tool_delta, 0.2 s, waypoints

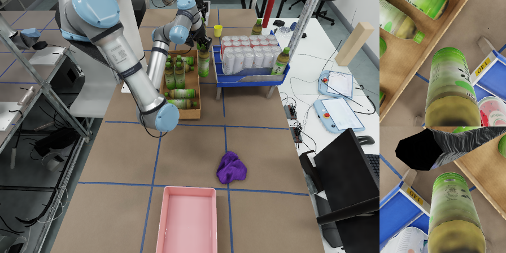R 66 637 1004, 30 90 33, -75 1 66, 44. L 60 635 1292, 26 89 -37, 82 0 57, 43. Camera 1015, -2 81 58, 100 3 0

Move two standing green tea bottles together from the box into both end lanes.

R480450500505498511461 L486552500494498488460
